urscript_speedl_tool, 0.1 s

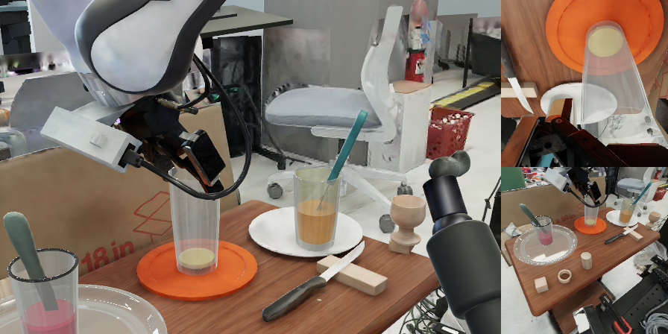R -72 315 789, 35 86 37, -72 0 69, 82. Camera 434, 0 35 94, 100 0 0

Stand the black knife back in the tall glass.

speedl(in_tool([0.003, 0.001, -0.042, -0.01, -0.03, 0.00]), a=5)
rq_move(0)
